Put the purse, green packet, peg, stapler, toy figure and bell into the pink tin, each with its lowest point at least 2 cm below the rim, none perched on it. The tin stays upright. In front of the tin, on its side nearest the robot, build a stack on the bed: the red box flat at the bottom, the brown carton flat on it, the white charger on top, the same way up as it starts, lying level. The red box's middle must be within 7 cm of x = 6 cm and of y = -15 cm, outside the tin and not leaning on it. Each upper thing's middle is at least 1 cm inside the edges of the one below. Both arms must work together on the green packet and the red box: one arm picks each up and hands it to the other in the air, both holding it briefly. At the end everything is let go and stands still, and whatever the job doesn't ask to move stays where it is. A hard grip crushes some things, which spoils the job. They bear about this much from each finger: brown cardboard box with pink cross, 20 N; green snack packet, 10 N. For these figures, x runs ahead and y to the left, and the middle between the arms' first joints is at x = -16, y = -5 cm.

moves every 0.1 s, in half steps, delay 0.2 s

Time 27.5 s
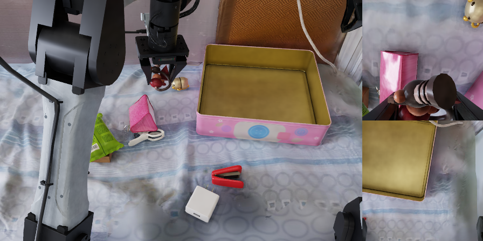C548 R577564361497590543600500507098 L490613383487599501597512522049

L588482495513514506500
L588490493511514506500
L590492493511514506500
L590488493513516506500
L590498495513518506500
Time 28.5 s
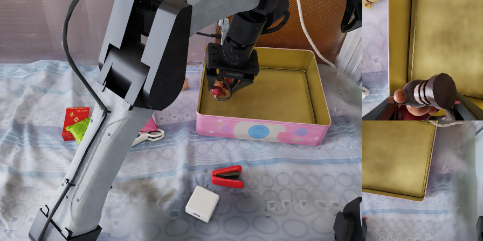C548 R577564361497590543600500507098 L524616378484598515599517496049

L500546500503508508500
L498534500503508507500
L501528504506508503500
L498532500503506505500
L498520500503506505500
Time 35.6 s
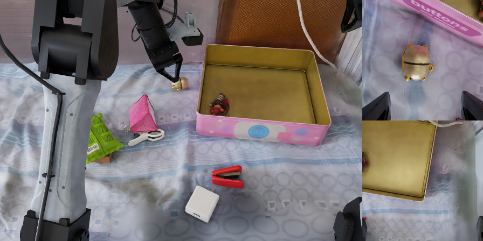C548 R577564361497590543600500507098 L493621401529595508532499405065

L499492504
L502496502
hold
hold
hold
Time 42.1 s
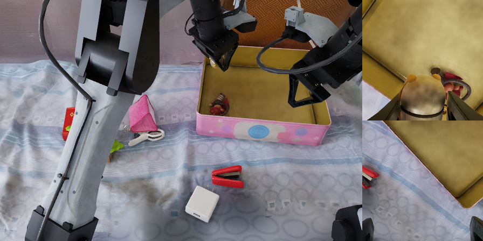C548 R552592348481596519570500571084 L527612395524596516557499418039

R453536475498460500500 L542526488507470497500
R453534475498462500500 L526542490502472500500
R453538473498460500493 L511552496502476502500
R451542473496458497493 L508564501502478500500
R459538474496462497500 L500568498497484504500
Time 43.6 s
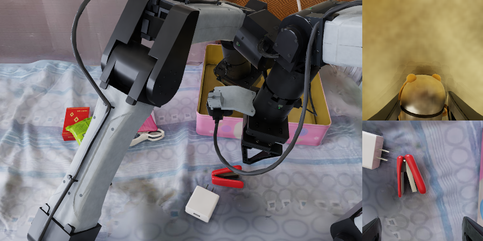C548 R529613336481598502514501599072 L538634396521595524574501432039

R488522486499482496500 L497514490
R490520488499484496500 L497514490
R493516491499488496500 L497510492
R497512493498492498500 L499502496
R499510496498494498500
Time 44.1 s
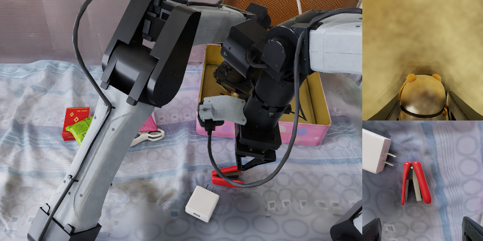C548 R526616335483599500505501600072 L537636394520595524574501432039

R501508496498494498500
R501508494498494498500
R499506496
R499504496
R501504496
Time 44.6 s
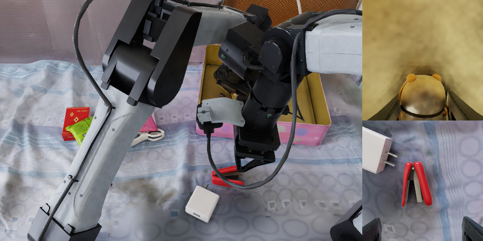C548 R526616335484599499503501600072 L537636394520595524574501433039

hold
hold
hold
hold
R495520495 L498500500500500500514
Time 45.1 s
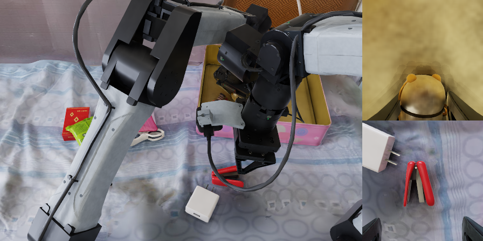C548 R526617334484599499502502600072 L537636394520595524574501433039

R490542488500498500500 L498500500500500500508
R488564484 L502494502500500498511
R488576484 L504492503500502498505
R492570489497504495500 L500464500
R495558491497506495500 L497434495
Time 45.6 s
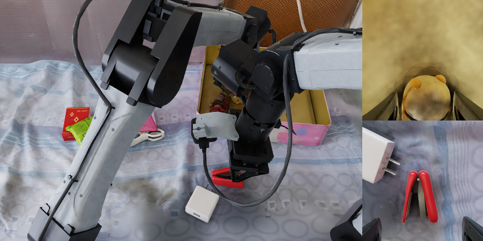C548 R523626333483599500498500600072 L537637394519595524574502433054

R497540495496506497500 L496406497500494498500
R498528498496506497500 L504376511507488493500
R500522498498506500500 L511356520512482490500
R500514498498506500500 L513382522514486490500
R500508498498506500500 L494396513511480492500
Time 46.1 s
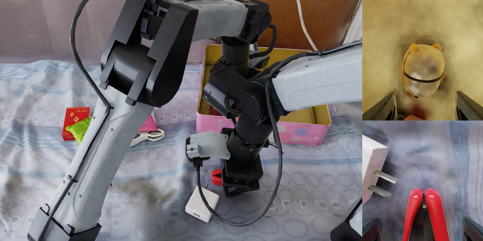C548 R522635332484599499497500600072 L533628389513598516576500435054

R498502502498506500500 L472408500507476497500
R498502502498506500500 L466414499504474499500
R498502502498506500495 L455418504507470497500
R498502500498506500495 L439430501507464497500
R498500500498506500492 L437444501504466499500
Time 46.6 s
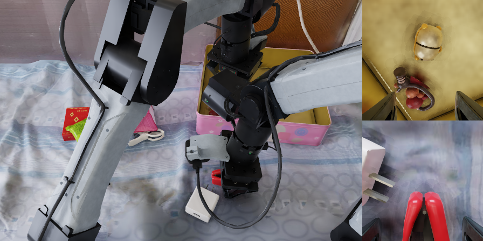C548 R522636332484599500498500600070 L529617386509599514583501445054

R498500498496506499492 L424464495500464500506
R498500498496504499492 L419478490498464502506
R498500498496502499492 L419484486495464503500
R496500497498502500492 L417480490498464502506
R496500497498500502492 L415478486496464501506
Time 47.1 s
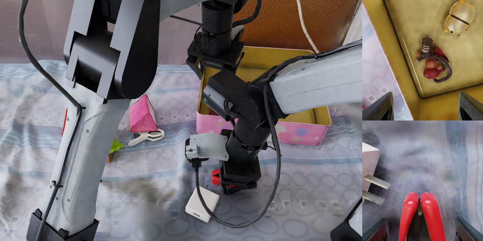C548 R522636333484599500500500600056 L515613383503599512593501464060

R498500498498500502492 L419478486496466501500
R498500498498500502492 L419480486496464499506
R498500498498500502492 L418482482494464499506
R498500498498500502492 L420484480494466499500
R500500498500498500492 L422482482494466497506
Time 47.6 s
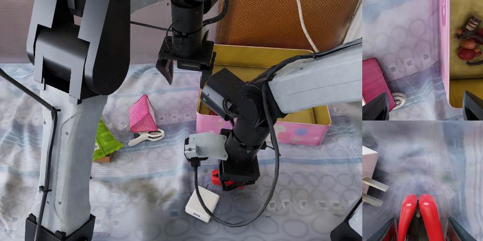C548 R522636333484599500501500600041 L499612378499600505599502485071

R500500498500500500492 L420484480494466497506
R500500498500500500495 L426486481494468497500
R500500498500500500495 L424486479492466497506
R500500498500500500506 L423486477493466495506
L428488479493468493500
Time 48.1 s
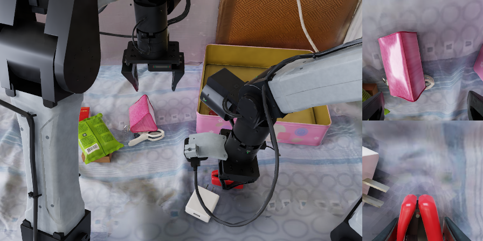C548 R522636333484599500500500600038 L482611374497600498600503506079

L426486479493468493506
L427488477493468493506
L430488478495468493500
L429490477493466493506
L432492478493468493506
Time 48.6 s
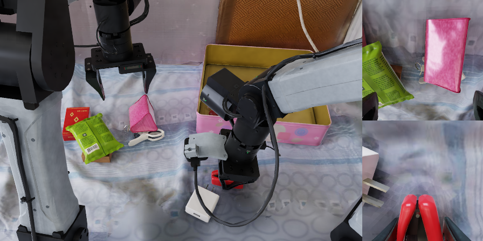C548 R522636333484599500501500600038 L466611369500599490596503528087

L440494481495470493500
L452498485497476493506
L463500489499480496506
L469500489499484496500
L475500492499486496500
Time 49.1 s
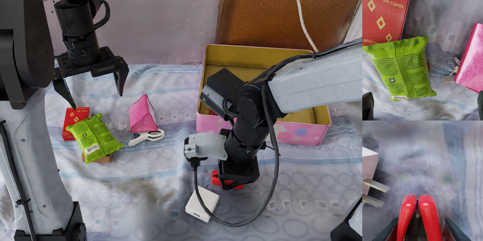C548 R521636333484599500501500600038 L454612365505599484589503545098

L479500495501488496500
L481500495501490496500
L482500495501490496500
L482500499503490496500
L482500499503490496500
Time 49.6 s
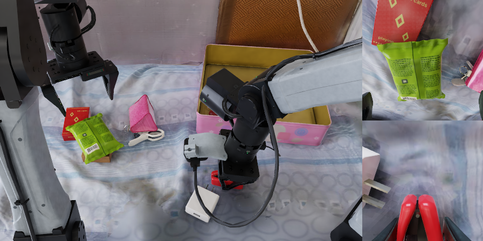C548 R521636333484599500501500600038 L449613363507598482586503551098

L486498500502492498500
L492496501
L495496503
L495496503
L495494503
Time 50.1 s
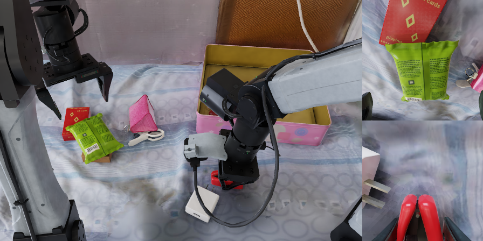C548 R521636333484599500501500600039 L448614362509598481584503554098

L495494503
L495494503
L497494504
L499496504
L499496504
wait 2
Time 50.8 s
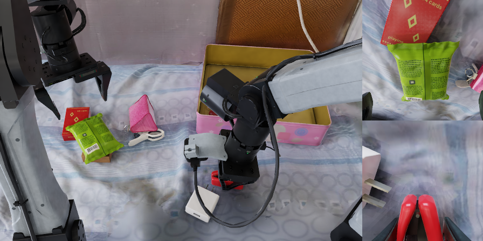C548 R521636332484599500501500600038 L447614362509598482584502555098

hold
R500472500
R500444500
R494400511
R473362534512500512500
R479362574518500517500
R500380599516500514500
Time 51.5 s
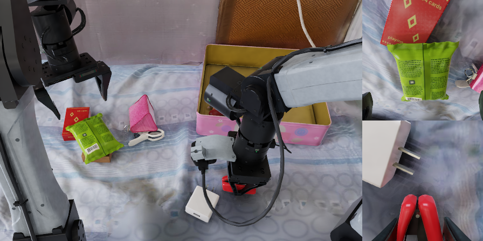C548 R526627328491599492501508600038 L447614362509598482584502555098

R518422610512498512500
R523454608511492510500
R526478599507490505500
R528480597507488505500
R528478601509490505500
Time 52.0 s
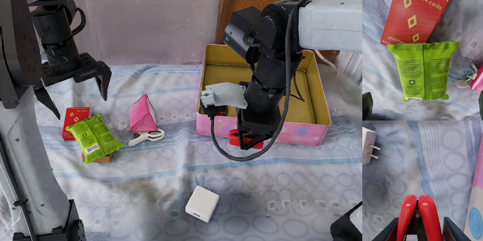C548 R530614344487599496504505600039 L447614362509598482584502555098

R530478601511490506500
R532480602509490505500
R534480602509492505500
R536482602509492505500
R534492600509492505500
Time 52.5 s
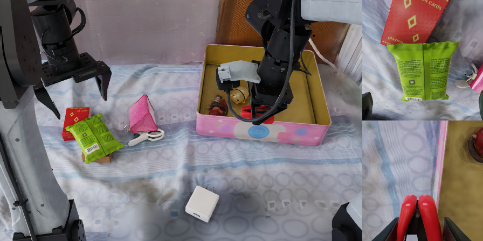C548 R538613360486599495503505600039 L447614362509598482584502555098

R534504600510492503500
R531514593510492503500
R520534574510494503500
R508548554510494503500
R502552541508496503500
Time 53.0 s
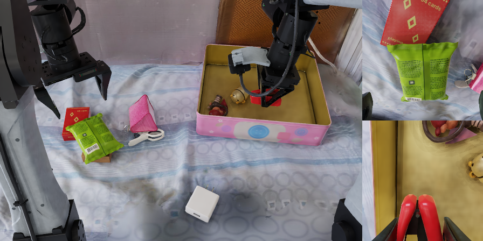C548 R545618374485599495502505600039 L447613362509598482584502555098

R505544519
R504542513
R504538513
R504536515
R504532511
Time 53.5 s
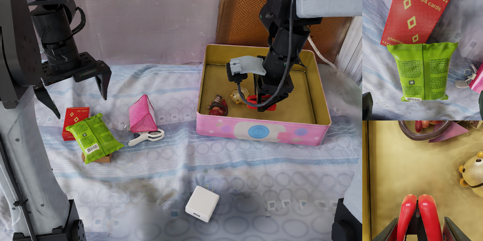C548 R544627378484599498500502600039 L447613362509598482584502555098

R502526512
R502522512
R502522512
R502524512
R502524512
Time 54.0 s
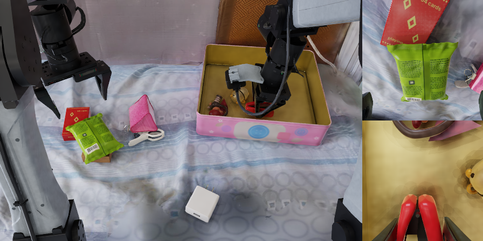C548 R544632378484599497500503600039 L447613362509598482584502555098

R502520512
R502514512
R502508512
R502506514
R502506514
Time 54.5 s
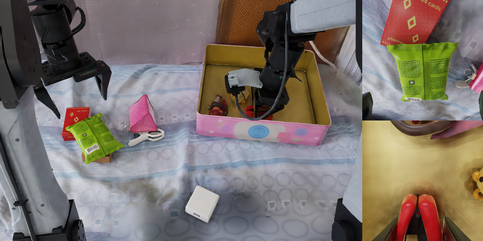C548 R544634378484599497500503600039 L447613362509598482584502555098

R502506514
R502502512
R502498512
R502494512
R500494512
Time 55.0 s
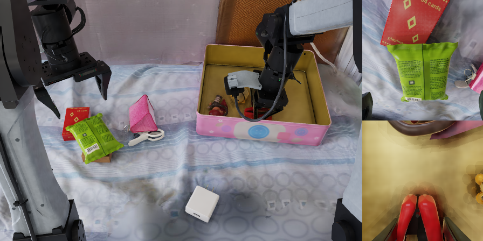C548 R544636378484599496500504600039 L447613362509598482584502555098

R501494510
R499494510
R499494508
R499496504
hold
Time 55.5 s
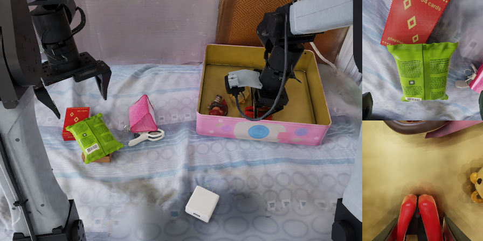C548 R544635379484599498500502600039 L447613362509598482584502555098

hold
hold
R500500498500500500514 L501528494
R500500498500500500508 L499554490500496500500
R500500498500500500511 L503574476494496499500
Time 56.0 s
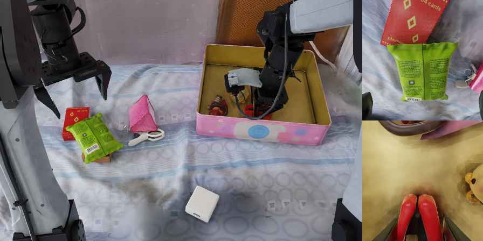C548 R544635379484599498500502600043 L447614363509598485584501555098

R500500498500500500505 L505582466488496498500
R502472498 L507574469490496499500
R506446499 L509568469488496496500
R506418503501504506500 L509556469488498496500
R503398508506508511500 L508548471488498496500
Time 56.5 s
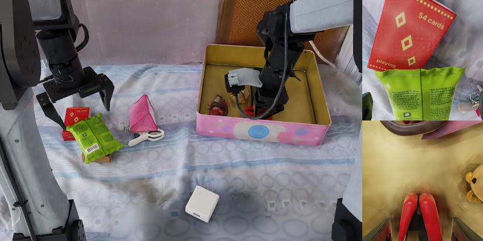C548 R544633378484599495500505600053 L447625363508599488583500556098

R501390508510508516500 L510546471486498498500
R483396491513512522505 L510538473486498498500
R470406471510516528505 L507534477486498496500
R465424461506516525500 L507532477486500496500
R458444441500520528509 L507532479486500496500
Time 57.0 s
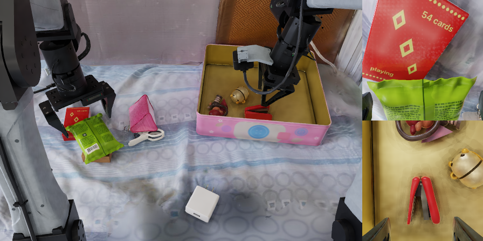C548 R544616379475597500504501600058 L447628362509599488582500557098

R450462428496520528509 L507532479486500496500
R450470424496520528500 L507530479486500496500
R440464425498520530511 L507530479488500498495
R437462422498522530511 L507528481488500498495
R439464422498522530506 L507524481488500498495
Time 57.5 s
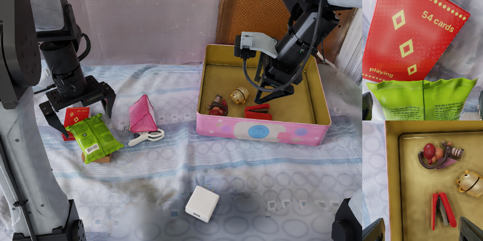C548 R537607369460591507515499599071 L447629362509599487582500557096

R441464421498522530512 L506516487492500499495
R445468421498522530511 L505508493496500499495
R448474426496522528505 L503502494498500500495
R468486445493516519500 L502500498500500500495
R474494454489516517512 L500500498500500500495
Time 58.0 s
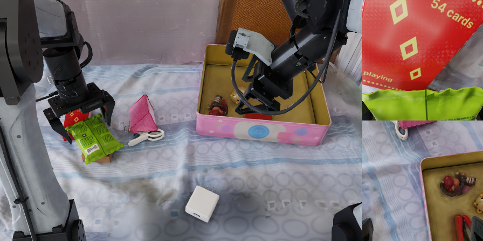C548 R526599357445581519526495596087 L447632360510598483582502557087

R476498458492514513511 L500500498500500500495
R474496454494512513506 L500500500500500500495
R480494459494510511500 L500500500500500500495
R485498465495510509500 L500500500500500500495
R486504470493508507500 L500500500500500500495
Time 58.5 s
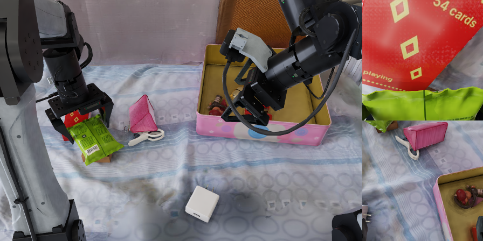C548 R521595351438575523532497595097 L447632360510598483582502557079

R488504472493508505500 L500500500500500500495
R492504475495508505500 L500500500500500500495
R492504475497508504500 L500500500500500500495
R495508477495508503500 L500500500500500500508
R498510484496508499500
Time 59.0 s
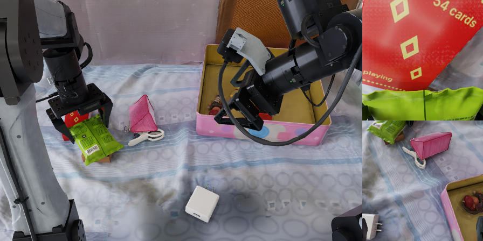C548 R518593347435572525535499594097 L447632360510598483582502557077

R504514488496508497500
R504514488496506497500
R503514490496504497500
R503514490
R503510492
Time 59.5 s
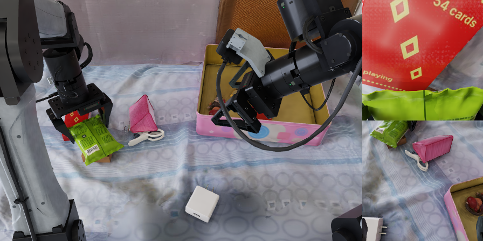C548 R518593346434571525536500593097 L447632360510598483582502557077

R503506496
hold
hold
hold
hold
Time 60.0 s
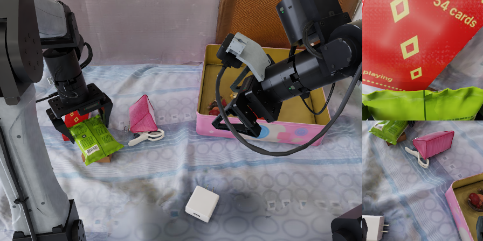C548 R518594345436572526538501593097 L447632359510598483582502557077

hold
L500474500
L500448500
L505412507504498501500
L506382527514494502500
L534394529518486503500
L561420525520478503500
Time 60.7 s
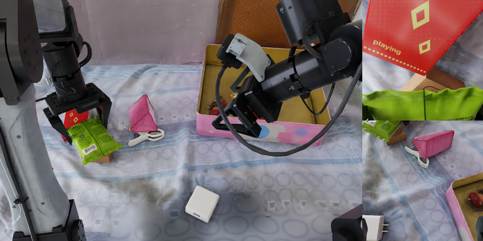C548 R518595345436572526538501593097 L448625356511596475582506558077

L569448512514474502500
L574458505510470499500
L579460501508466499500
L579462497506466499500
L582464494506466499500
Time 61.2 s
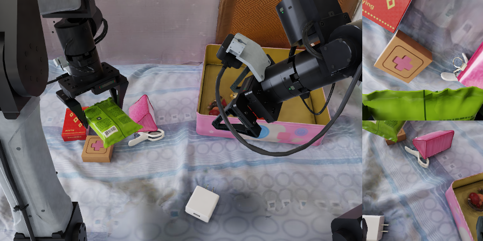C548 R518595345436572526538501593097 L461616358511598482575504567078

L582466494506464501500
L580464493506466499500
L581464496506464499500
L579464497506464499500
L577462501508466497500
